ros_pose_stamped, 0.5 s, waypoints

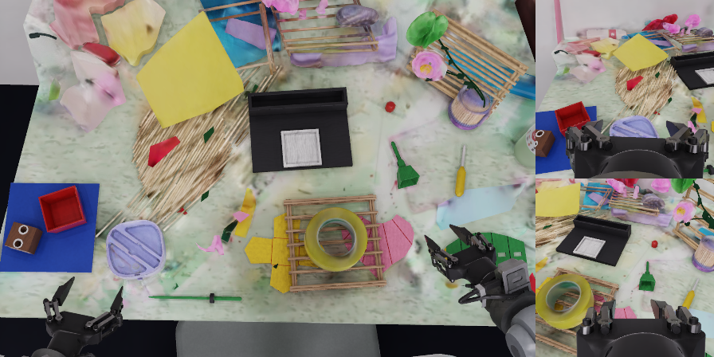R 317 -303 198, 66 20 -72, 29 -96 1, 52. L 289 321 218, 77 -24 -59, -29 -96 1, 89. Camera 124 37 1326, 28 -3 -96, -11 -99 0
right_pose: {position: {x: 0.3169, y: -0.3029, z: 0.1979}, orientation: {x: -0.919, y: -0.136, z: -0.367, w: 0.052}}
right_gripper: {position: 0.0520}
left_pose: {position: {x: 0.2889, y: 0.3212, z: 0.2176}, orientation: {x: 0.883, y: -0.128, z: 0.446, w: 0.070}}
left_gripper: {position: 0.0894}

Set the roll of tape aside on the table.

right_pose: {position: {x: 0.3668, y: -0.2056, z: 0.1769}, orientation: {x: -0.947, y: -0.239, z: -0.213, w: 0.031}}
right_gripper: {position: 0.0517}
